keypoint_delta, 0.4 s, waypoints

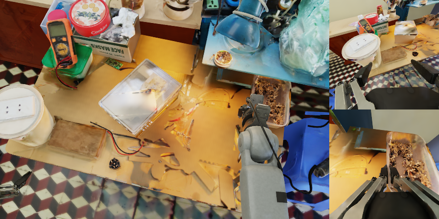R 315 941 408, 23 70 67, 97 -12 -22, 8. L -419 796 163, 37 58 73, 88 4 -48, 100. Camera 992, 0 93 38, 100 0 0

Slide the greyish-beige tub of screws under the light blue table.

R500500500481502505519498495
